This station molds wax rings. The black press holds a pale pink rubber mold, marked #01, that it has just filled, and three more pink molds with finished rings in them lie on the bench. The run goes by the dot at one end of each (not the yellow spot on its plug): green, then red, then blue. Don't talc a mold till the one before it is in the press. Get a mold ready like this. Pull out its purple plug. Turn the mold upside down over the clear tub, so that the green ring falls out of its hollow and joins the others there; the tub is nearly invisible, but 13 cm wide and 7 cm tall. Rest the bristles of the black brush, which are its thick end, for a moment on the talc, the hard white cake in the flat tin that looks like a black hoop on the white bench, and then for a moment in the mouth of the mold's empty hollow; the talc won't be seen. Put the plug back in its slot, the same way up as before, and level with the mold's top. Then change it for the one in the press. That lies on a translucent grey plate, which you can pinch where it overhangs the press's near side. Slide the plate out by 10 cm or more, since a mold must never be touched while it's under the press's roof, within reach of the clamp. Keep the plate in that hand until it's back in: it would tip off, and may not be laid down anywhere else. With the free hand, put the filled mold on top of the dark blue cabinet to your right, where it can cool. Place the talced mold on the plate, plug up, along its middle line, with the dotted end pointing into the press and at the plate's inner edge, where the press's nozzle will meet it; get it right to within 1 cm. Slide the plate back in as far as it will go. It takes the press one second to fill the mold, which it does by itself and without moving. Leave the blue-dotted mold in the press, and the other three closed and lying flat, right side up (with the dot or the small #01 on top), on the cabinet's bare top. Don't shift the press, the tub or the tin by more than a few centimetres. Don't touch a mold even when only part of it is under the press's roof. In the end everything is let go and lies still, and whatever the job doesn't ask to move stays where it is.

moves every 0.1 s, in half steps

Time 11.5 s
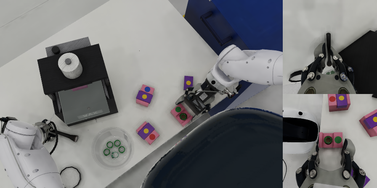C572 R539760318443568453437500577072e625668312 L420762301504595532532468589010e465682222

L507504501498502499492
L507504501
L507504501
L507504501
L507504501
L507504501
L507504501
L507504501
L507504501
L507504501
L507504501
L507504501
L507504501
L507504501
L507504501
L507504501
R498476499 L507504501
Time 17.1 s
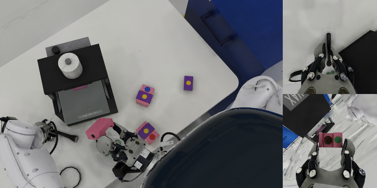C572 R475707291418493557456444430071e581688307 L420762301504595532532469589009e464682222

R518524509435516492490 L507504501
R519524508433518491490e549538457 L507504501
R519522508433518491490e547540450 L507504501
R524528511429522493490 L506480499
R522524514432522496490 L504456498502500501492
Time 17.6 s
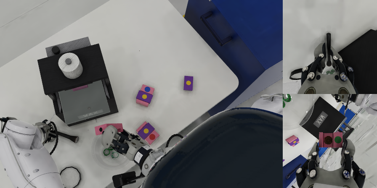C572 R481716293431542559441420487071e591697296 L421760301505595531532469590010e466684220

R525524514436524501490 L479422488511500519492
R527524514436526504490 L452402470517498534492
R532526515438532508490 L431414446525496550492
R535524520442536513490e540522445 L420430437529496561492
R540530521445540518490e550518440 L433444427529498561492
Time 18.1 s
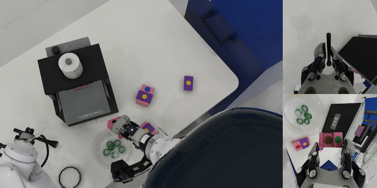C572 R489724297441567544452426548071e600701286 L407739292469581549544466583010e474698199

R544532524447544519490 L445448427529500561492
R547534524454546523490 L483460428530506559492
R549532528460550525490 L514470430529512558492
R556536526465552526490 L558488431525518552492
R556532529471556528490 L589498435522524550492
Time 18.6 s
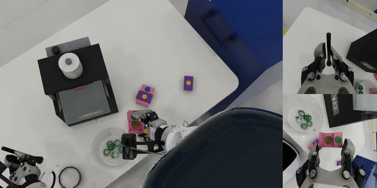C572 R499731302443570542494445583071e612702274 L405728278442541570566473570010e491706172

R560534527475556526490 L615510440519530548492e566472369
R558532527476558527490 L627516444516532545492e548462383
R558532527478560528490e525494413 L629520448514532544492
R556534526481560528490e513492411 L625522450515530542492
R559534525481560528490 L576548468507518523492
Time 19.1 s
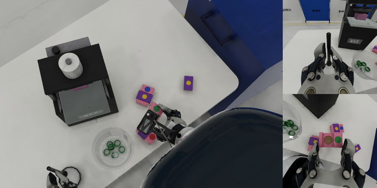C572 R515740310453566559557472577071e619701252 L437729264455501589589499545009e504698146

R557534524479560527490 L531568486499508504492
R558534527479560527490 L507546498
R556532529479560530490 L502530501
R542556520485542519490 L500514503
R526580512493524509490 L500512500
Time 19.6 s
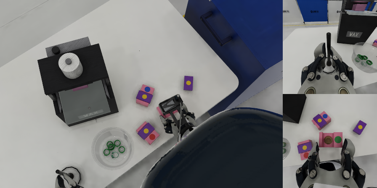C572 R526752315467567567589499545071e616699237 L439737264457499590590500543009e503698147

R515570504496510502490 L501512498
R509546502 L501512498
R501518506502502501519 L502512497
R501504506502502501519 L502512497
R500500503500500500514 L502512497
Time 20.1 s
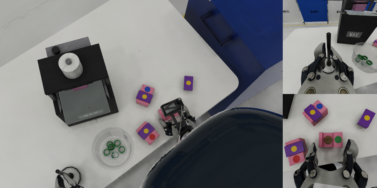C572 R528760315469568567590500543087e614700236 L439737264457499590590500543009e503698147

L502512497
R500498503 L502512497
R500498503 L502510497
R502498504 L502510497
R500498503 L502510497
L502510497
L502510497
L502510497
L502510497
L502510497
L502510497
L502510497
R500474503 L502486497
R499450504500498500500 L504462498
R487432536495476491500 L516416512502504501492
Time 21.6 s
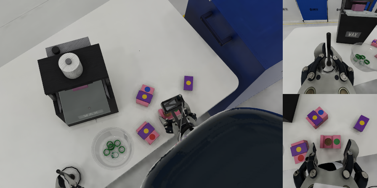C572 R528755316468568566590500543088e615699237 L440735263458502591591500542009e504697145

R478426564488458483500 L528382527504508501492
R481430602490448480493 L558396553508518499492
R484456605489442479493 L581424571508524499492
R518482600490442474491 L597456583508528496492
R543498584488442473494 L602470587511530496492
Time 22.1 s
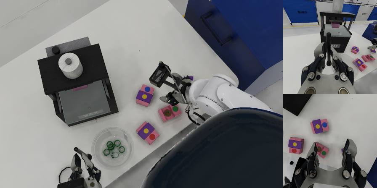C572 R524744334457583534556495583080e617701270 L456716277473499596596496527009e503697145

R576518565485442473492 L602484590507530498492
R597528551485444473494 L602488590504530498492
R590530537489456479494 L601488591500532500492
R569522528492468484500e530450559 L598492592495532504492
R535512514495484491500e520464539 L594492594490532510492
